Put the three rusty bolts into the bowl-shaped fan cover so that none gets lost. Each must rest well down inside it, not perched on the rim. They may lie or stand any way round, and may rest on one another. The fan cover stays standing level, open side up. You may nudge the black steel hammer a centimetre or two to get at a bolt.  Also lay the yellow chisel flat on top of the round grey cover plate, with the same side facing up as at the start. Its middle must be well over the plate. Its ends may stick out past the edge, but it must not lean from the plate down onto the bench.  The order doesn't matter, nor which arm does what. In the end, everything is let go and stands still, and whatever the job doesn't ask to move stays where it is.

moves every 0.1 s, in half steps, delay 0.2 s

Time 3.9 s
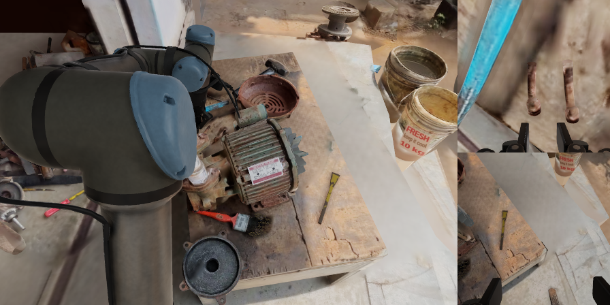C556 R586588277520587545591500459087 L472690397485597479580499440030

L501500506
L501500506502498498500
L504500507
L501500506
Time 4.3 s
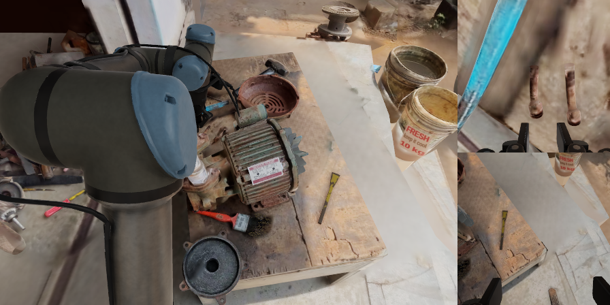C556 R586588277520587545591500459087 L472690398485597480580499440030

L501498506
L501500506
L501500506
L501500506502498500500
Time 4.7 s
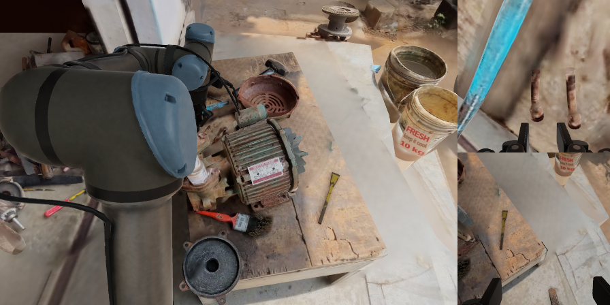C556 R586588277520587545591500459087 L472690399486597480581499441030

L501500506
L502500508
L501500506
L501500506
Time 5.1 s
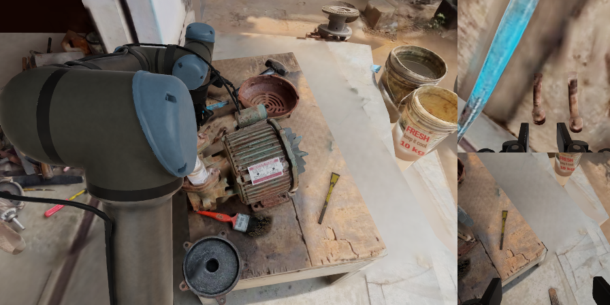C556 R586588277520587545591500459087 L472690400486597481581500441030

L503500505
L503500505502498500500
L503500505
L501500506
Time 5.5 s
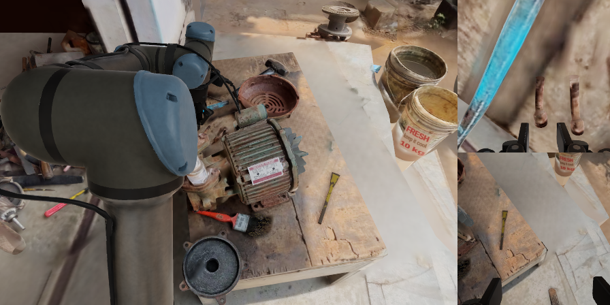C556 R586588277520587545591500459087 L472690401487597481581500441030

L502498508
L501500506
L503500503
L502502502
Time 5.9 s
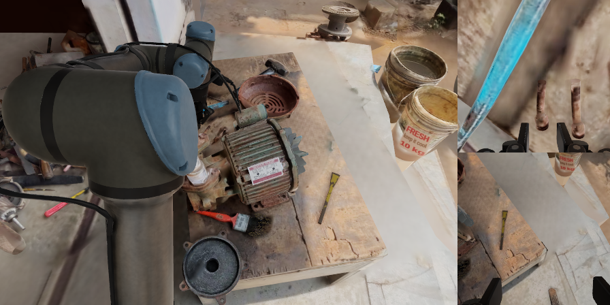C556 R586588277520587545591500459087 L473690402487597481581500442030

L500504500
L500506500
L500506500
L500506500
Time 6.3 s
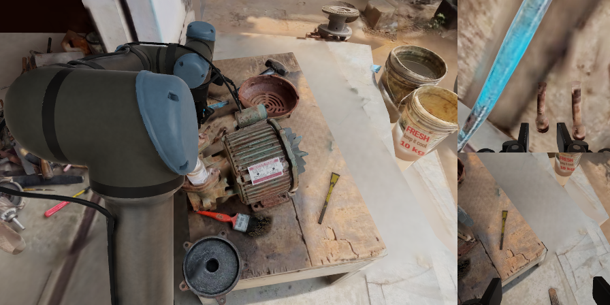C556 R586588277520587545591500459087 L473691402487597481581500442030

L500506498
L500506498
L500506498
L498506498
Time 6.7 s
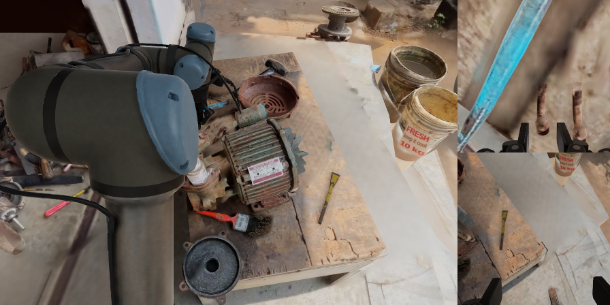C556 R586588277520587545591500459087 L473692402487597482581500442030

L498506498
L498506498
L498506500
L498508500
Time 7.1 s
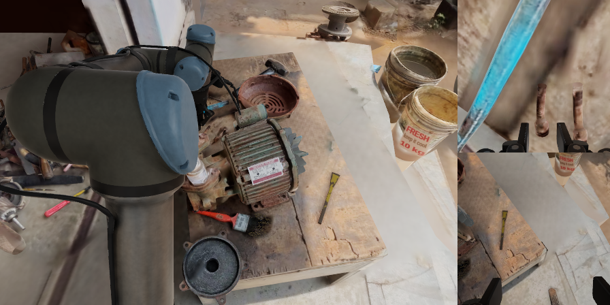C556 R586588277520587545591500459087 L473693402487597482581500442030

L498508500
L498504498
L498504498
hold
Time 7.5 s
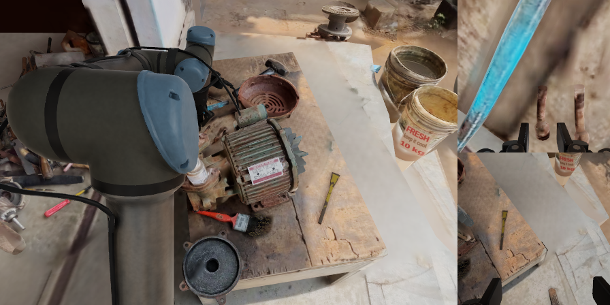C556 R586588277520587545591500459087 L473694402487597482581500442030

L498502500
L500504500
L500506500
L498504500
L498504500
L498504498
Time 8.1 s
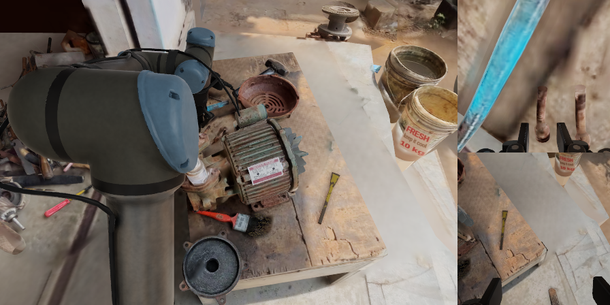C556 R586588277520587545591500459087 L473695402487597481581500442030

L498504498
L498504498
L498504500
L498504500
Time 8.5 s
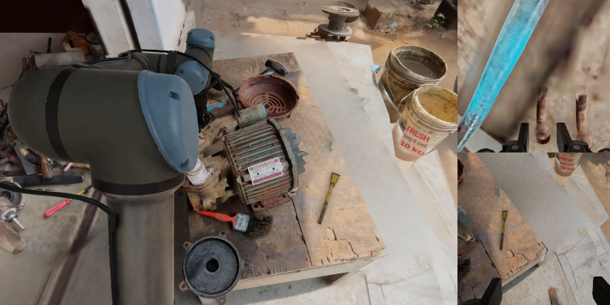C556 R586588277520587545591500459087 L472695402487597481581500442030

L498504500
L500500500
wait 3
L500500500500500500470
L500498500500500500470
L500498500500500500470
L500494500500500500485
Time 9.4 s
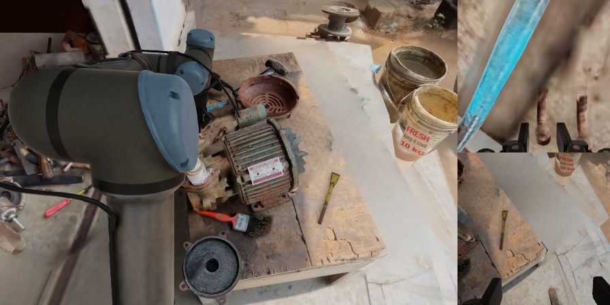C556 R586588277520587545591500459087 L472695402487597482581500442023

L498494502500500500485
L498494500500500500485
L506476507502498498490
L513458512503498495490
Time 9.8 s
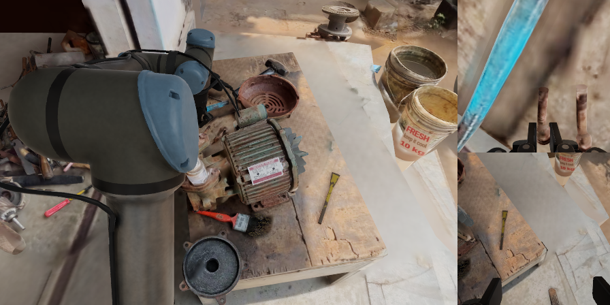C556 R586588277520587545591500459087 L472695401487597481581500442015

L534424525505492487490
L549404534505488478490
L564392541507488476490
L564394541505490478490
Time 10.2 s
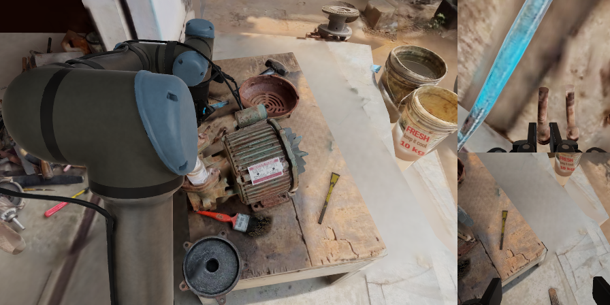C556 R586588277520587545591500459087 L476687404492598482583497444015

L543432527504494489490
L519468512501496496490
hold
hold
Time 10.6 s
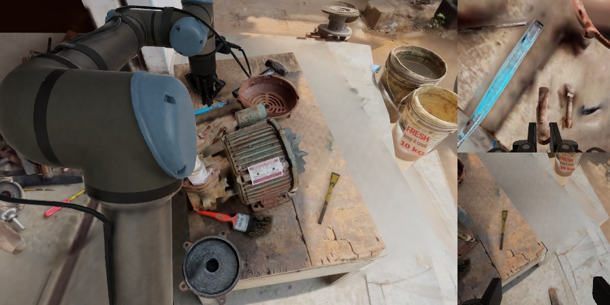C556 R586588277520587545591500459087 L486672410504599484585488449015

hold
L602508537513516487490
L800526579533546462490
L775524567529542465490
L755520534524538468490
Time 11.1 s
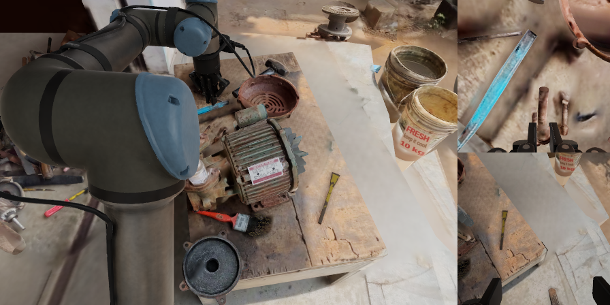C556 R586588277520587545591500459087 L497672414508599489582487444015

L604506508509516486490
L581504507508512490490
hold
hold
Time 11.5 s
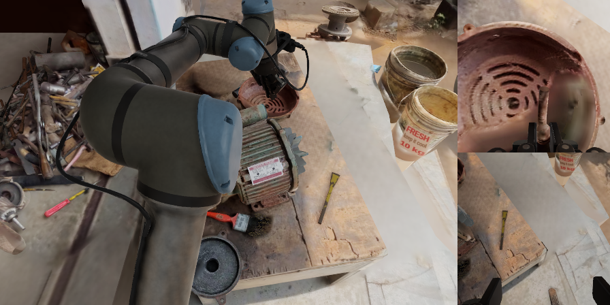C556 R586588277520587545591500459087 L537675421525597499565483426015

hold
hold
L500510500
L500522500
L500532500
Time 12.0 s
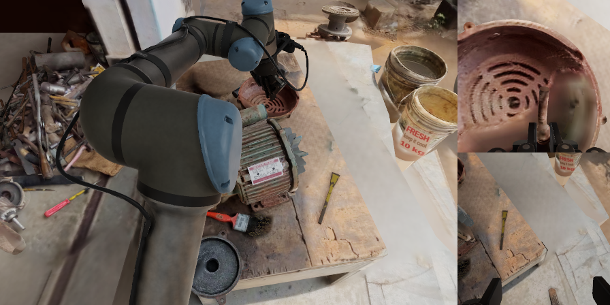C556 R586588277520587545591500459087 L537676421524597499565483426015

L500538498
L500538498
L500528498
L500528500
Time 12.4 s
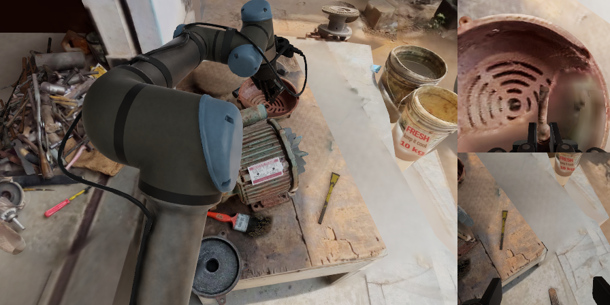C556 R586588277520587545591500459087 L537681421524597500565483426015

L500530500
L500538498
L500538498
L500538498
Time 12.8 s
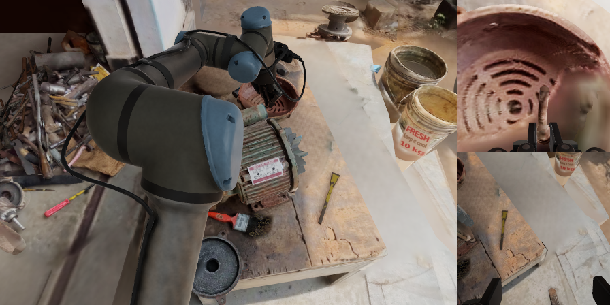C556 R586588277520587545591500459087 L537685421524597500565483426015

L500526498
L500518498
L500514498
L500512500500500500515
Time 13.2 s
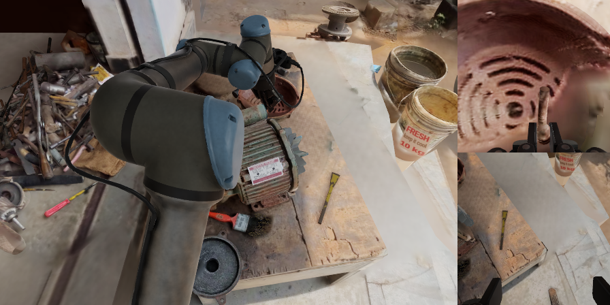C556 R586588277520587545591500459087 L537690421524597500565483426015

L500510498500500500515
L500508500500500500515
L500508498498500500509
L493486495500498502500
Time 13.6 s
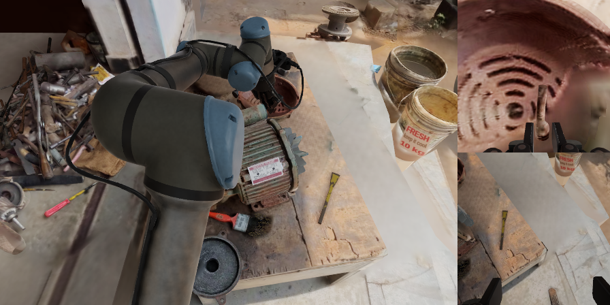C556 R586588277520587545591500459087 L537691421525597500565484426025

L488466490501498506500
L462436476505492513500
L443416463506488519500
L424408451507486521500
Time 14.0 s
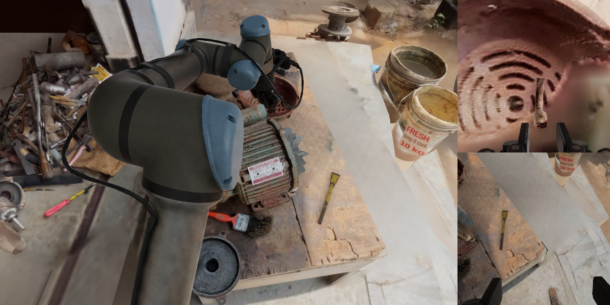C556 R586588277520587545591500459087 L535688419522598501567485427029

L421412450506490519500
L450446468504494509500
L479476486
hold
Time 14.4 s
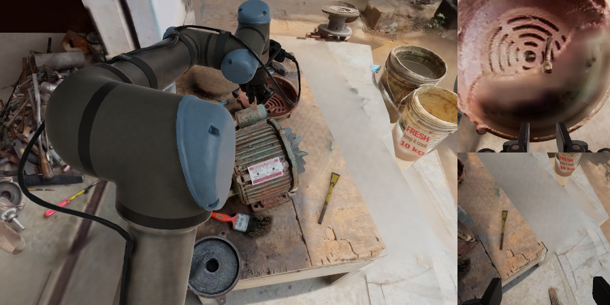C556 R586588277520587545591500459087 L523673411510599505573496431029

hold
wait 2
L409542479485484514500
L251614422457454538500
L273602427461460535500
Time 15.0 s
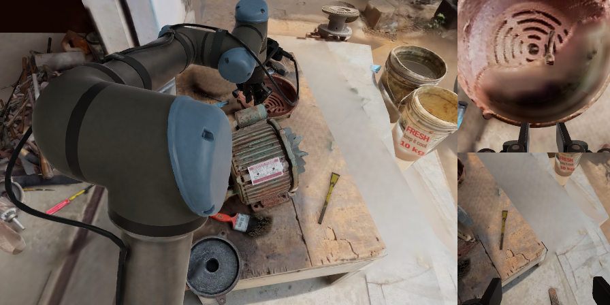C556 R586588277520587545591500459087 L520673410509599505574497433029

L306578418466466530500
L424528461484486512500
L440520470490488508500
hold
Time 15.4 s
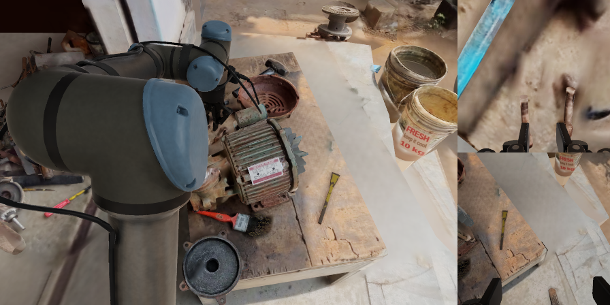C556 R586588277520587545591500459087 L487687399492599485586499449029

hold
hold
hold
L502508498
